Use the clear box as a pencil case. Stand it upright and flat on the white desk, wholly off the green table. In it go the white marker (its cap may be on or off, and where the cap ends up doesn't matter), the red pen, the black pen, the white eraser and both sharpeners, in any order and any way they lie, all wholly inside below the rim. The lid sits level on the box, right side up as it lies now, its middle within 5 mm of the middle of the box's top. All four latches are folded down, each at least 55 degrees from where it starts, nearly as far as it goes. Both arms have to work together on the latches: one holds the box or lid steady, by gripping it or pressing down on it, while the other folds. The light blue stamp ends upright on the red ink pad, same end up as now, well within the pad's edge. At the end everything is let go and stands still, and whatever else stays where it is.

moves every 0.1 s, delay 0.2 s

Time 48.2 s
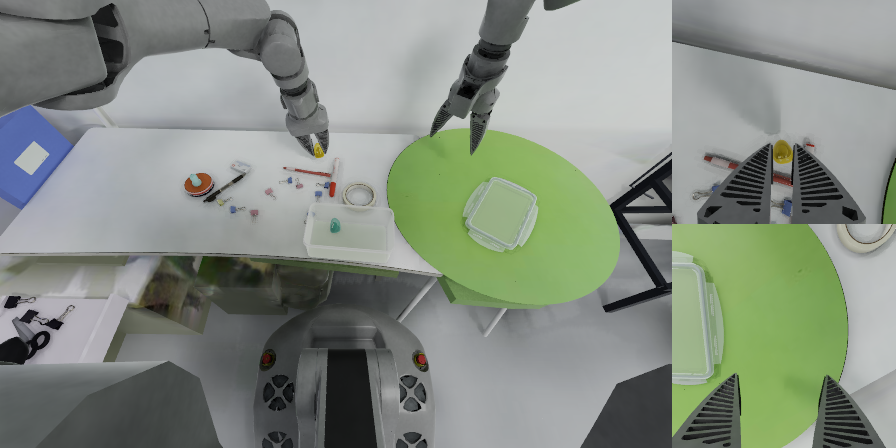C556 R581626400511599505419506558106e594522316 L492639410518596521597479510026e436519323 E500557

hold
hold
hold
hold
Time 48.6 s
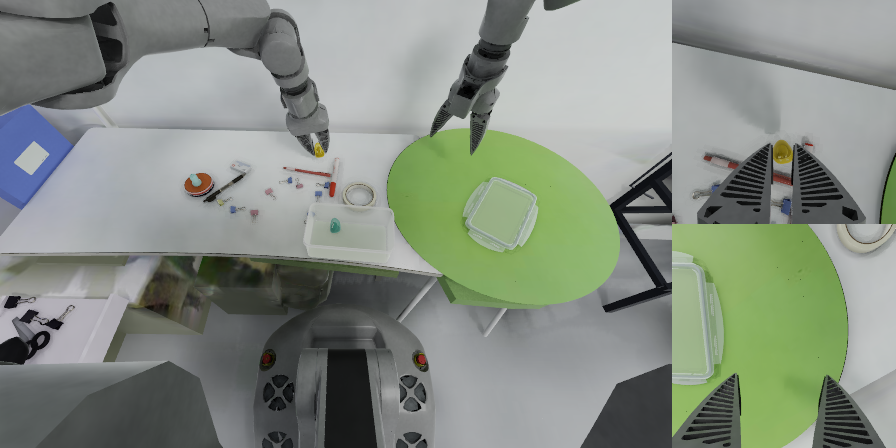C556 R581626400511599505419506558106e594522316 L492639410519596521597479510026e436519323 E500557

L500490501
L500481501
L505468490
L510460479501502500490
L519473465501503500490
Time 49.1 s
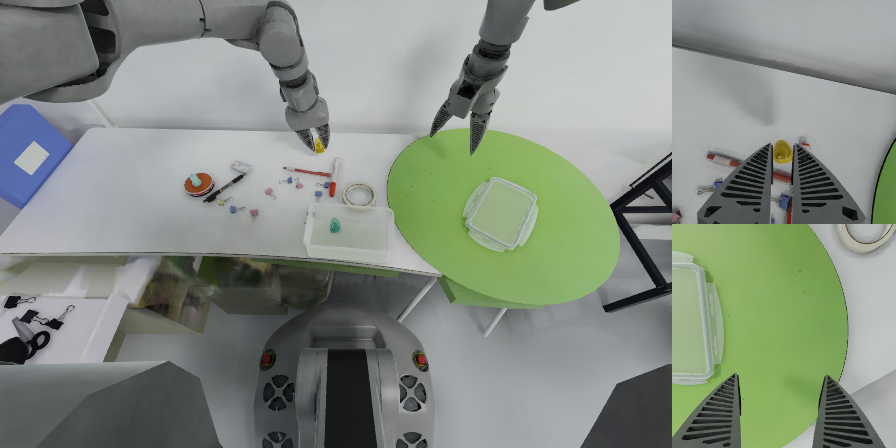C556 R581626400511599505419506558107e594522316 L493633409519596521597479510026e434516322 E500557

L526489452501504500490
L529498445500505499490
L529499444500504499490
L529500444500504500490e496490497
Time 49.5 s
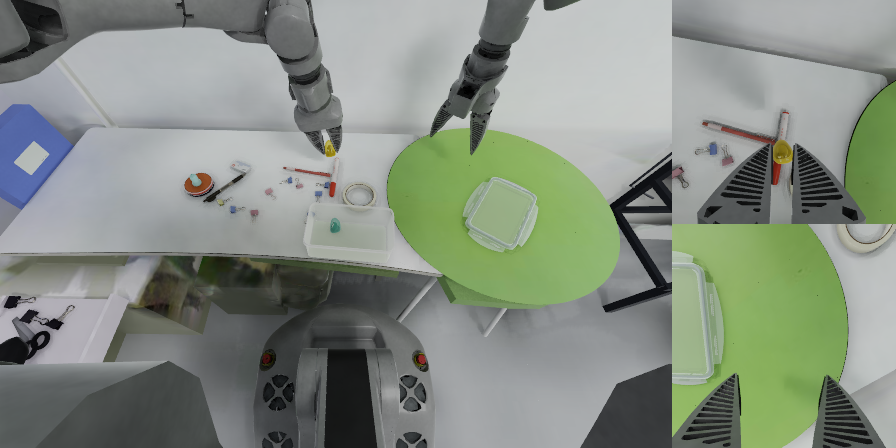C556 R581626400511599505419506558107e594522316 L502625393520596520598479504026e425510319 E500557

L530500443500505500490e503488499
L532497446501505500490
L531499444500505500490
L528508446499504500490
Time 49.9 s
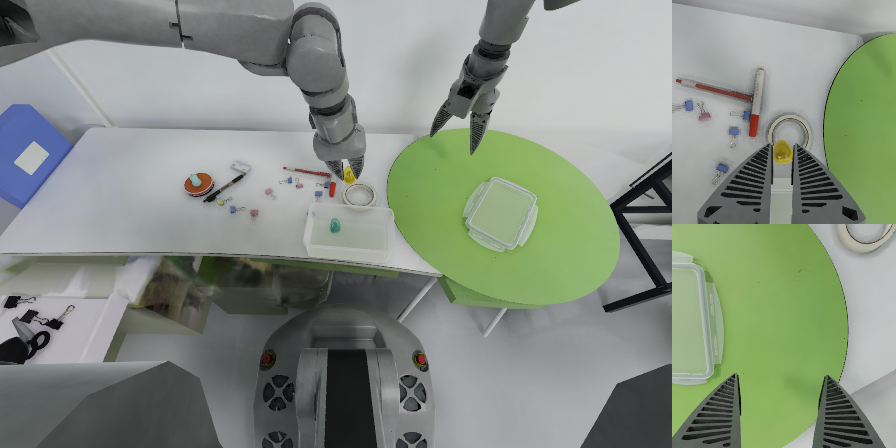C556 R581626400511599505419506558107e594522316 L515624369522596519598478498026e422508318 E500557

L526515450500504500490e522498507
L515529470e524503508
L508535492
L503538500
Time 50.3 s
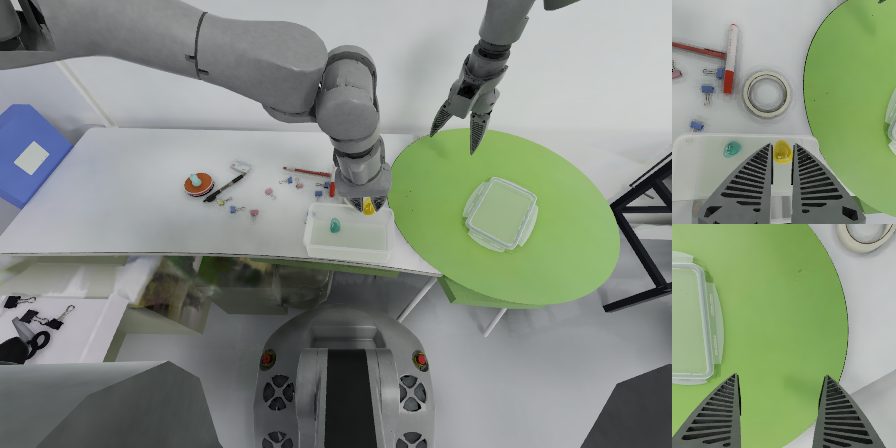C556 R581626400511599505419506558107e594522316 L525629349522596517597479493026e428509320 E500557

L501539498
L501529498e517505504
L501520498e517497503
L503505504
